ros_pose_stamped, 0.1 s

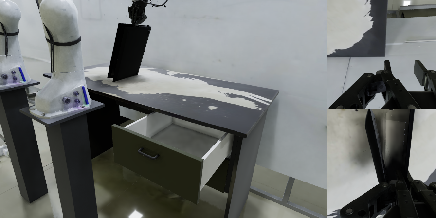R 428 -199 612, 3 37 -93, 15 92 37, 7. L 349 309 717, 49 0 -87, 1 100 1, 40. Camera -475 -1017 665, 76 52 -39, 57 -82 3
right_pose: {position: {x: 0.4276, y: -0.1993, z: 0.6119}, orientation: {x: 0.079, y: 0.979, z: 0.187, w: 0.000}}
right_gripper: {position: 0.0065}
left_pose: {position: {x: 0.3495, y: 0.3088, z: 0.7172}, orientation: {x: 0.004, y: 0.968, z: 0.002, w: 0.251}}
left_gripper: {position: 0.0403}

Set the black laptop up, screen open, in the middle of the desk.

right_pose: {position: {x: 0.4266, y: -0.2339, z: 0.5963}, orientation: {x: 0.079, y: 0.966, z: 0.247, w: -0.010}}
right_gripper: {position: 0.0004}
left_pose: {position: {x: 0.3495, y: 0.3088, z: 0.7171}, orientation: {x: 0.004, y: 0.968, z: 0.002, w: 0.251}}
left_gripper: {position: 0.0406}
